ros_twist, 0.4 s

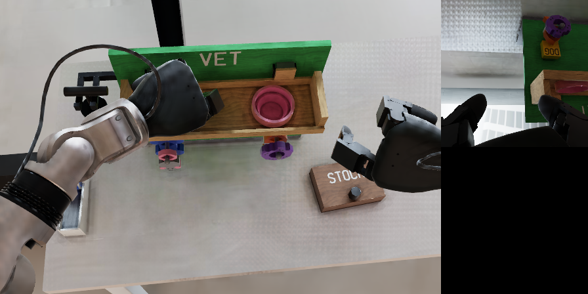R 312 -164 246, 79 7 -61, -8 100 1, 60, tips -15 46 130, -17 116 128, -47 42 59. L 382 90 216, 49 11 -86, 19 -98 -1, 63, tips 12 47 126, 12 120 134, 45 42 55. Camera 51 56 776, 43 -4 -90, -10 -100 0

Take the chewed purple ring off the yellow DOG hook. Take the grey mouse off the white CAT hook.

right_twist: {linear: {x: 0.006, y: 0.040, z: -0.064}, angular: {x: 0.03, y: -0.06, z: -0.02}}
right_gripper: {position: 0.072}
right_thumb: {thumb_x: -0.001, thumb_y: -0.006, thumb_z: 0.000}
right_index: {index_x: -0.001, index_y: 0.004, index_z: 0.000}
right_middle: {middle_x: 0.000, middle_y: 0.000, middle_z: 0.000}
left_twist: {linear: {x: -0.023, y: 0.002, z: 0.062}, angular: {x: 0.01, y: -0.03, z: -0.01}}
left_gripper: {position: 0.068}
left_thumb: {thumb_x: 0.000, thumb_y: 0.000, thumb_z: 0.000}
left_index: {index_x: 0.000, index_y: 0.000, index_z: 0.000}
left_middle: {middle_x: 0.000, middle_y: 0.000, middle_z: 0.000}
